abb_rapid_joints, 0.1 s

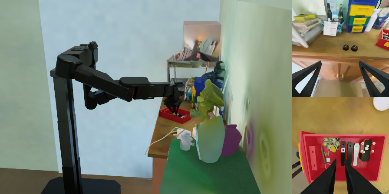R joints -74 14 83 -48 -74 21 66, 608 -58 41, 15 22 -96, 82 -57 -1, 21. L joints -1 -4 3 112 6 1 -42, 450 235 41, 94 2 -35, 3 -100 2, 99. Camera 605 -1768 761, -10 93 -34, 99 10 0
T_ROB_R: MoveAbsJ [-74.4,13.9,83.4,-48.4,-74.0,20.6,66.0], vmax, fine, tool0;
T_ROB_R: g_MoveTo 20.8;
T_ROB_L: MoveAbsJ [-0.7,-4.4,2.8,112.4,5.6,1.1,-42.3], vmax, fine, tool0;
T_ROB_L: g_MoveTo 99.3;

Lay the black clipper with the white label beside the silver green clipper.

T_ROB_R: MoveAbsJ [-73.6,13.8,83.9,-47.2,-73.5,20.1,65.1], vmax, fine, tool0;
T_ROB_R: g_MoveTo 22.0;
